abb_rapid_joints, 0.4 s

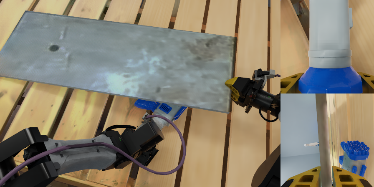R joints -17 133 106 -38 -75 23, 518 -239 145, 38 89 -23, -5 -23 -97, 12. L joints -47 103 56 -13 -12 -19, 301 -23 27, 47 -22 -85, -42 -91 0, 60. Camera 9 -1 858, 49 2 -87, 23 -97 10
T_ROB_R: MoveAbsJ [-16.6,132.8,105.6,-38.0,-75.0,23.0], vmax, fine, tool0;
T_ROB_R: g_MoveTo 11.8;
T_ROB_L: MoveAbsJ [-47.0,103.2,55.6,-13.0,-11.5,-18.9], vmax, fine, tool0;
T_ROB_L: g_MoveTo 60.4;

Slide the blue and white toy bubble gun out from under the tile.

T_ROB_R: MoveAbsJ [-16.6,133.2,107.2,-41.5,-77.6,21.0], vmax, fine, tool0;
T_ROB_R: g_MoveTo 5.3;
T_ROB_L: MoveAbsJ [-42.8,91.4,44.1,-12.1,-0.4,-0.1], vmax, fine, tool0;
T_ROB_L: g_MoveTo 49.6;
